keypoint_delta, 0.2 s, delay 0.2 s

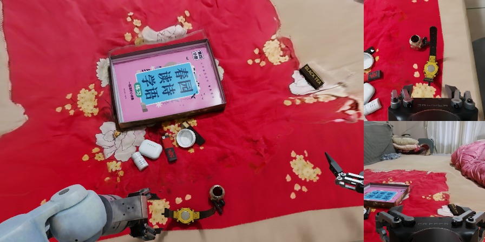R 367 833 282, -39 29 87, 92 1 40, 103. L -52 933 141, 42 89 15, 13 10 -99, 66. Camera 1030, 0 93 37, 100 0 0

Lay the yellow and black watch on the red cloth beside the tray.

L528507512480502484498510477
